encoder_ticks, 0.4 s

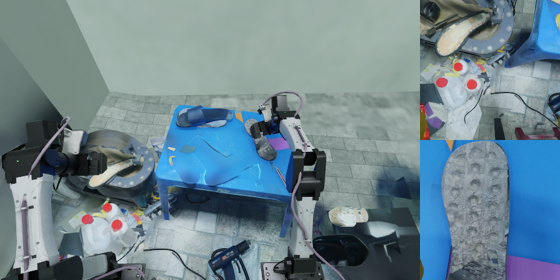R joints 1 134 117 -44 -8 -16, 570 -277 80, 47 15 -87, 32 -95 1, 94. L joints 13 76 98 -84 7 11, 273 353 308, 48 -1 -88, 1 -100 2, 94. Camera -109 -41 974, 57 1 -82, -1 -100 -2
2060,3576,3378,1546,1960,1868,94,2196,2915,3159,1094,2130,2170,94

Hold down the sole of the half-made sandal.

2063,3581,3392,1550,1949,1871,94,2196,2915,3159,1094,2130,2170,94
